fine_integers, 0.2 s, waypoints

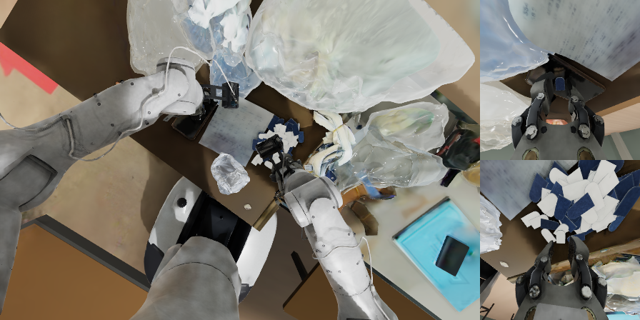R 351 -66 28, 16 21 -97, 81 -59 0, 28. L 412 233 24, 2 -3 -100, -91 -42 0, 19. Camera 369 78 728, -8 -3 -100, 42 -91 0
35128,-6585,2847,-26748,-13644,-3573,2807,41156,23256,2390,26284,-16887,462,1943

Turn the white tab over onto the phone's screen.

35023,-6548,1812,-26752,-13677,-3553,2762,41158,23251,2424,26282,-16892,465,2691
